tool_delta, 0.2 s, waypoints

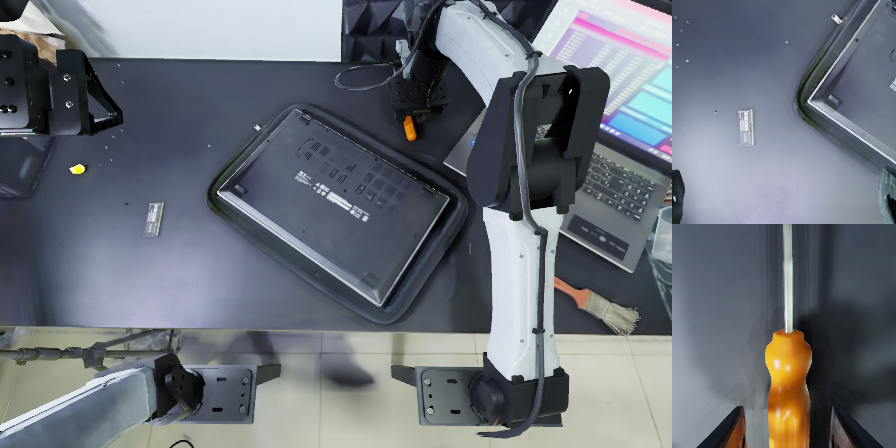R 153 534 457, -1 99 12, 99 0 13, 42. L -273 253 221, 1 89 46, 100 -2 2, 98. Camera 557, 0 93 38, 100 0 0

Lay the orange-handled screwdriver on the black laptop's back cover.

R499500505500498501499
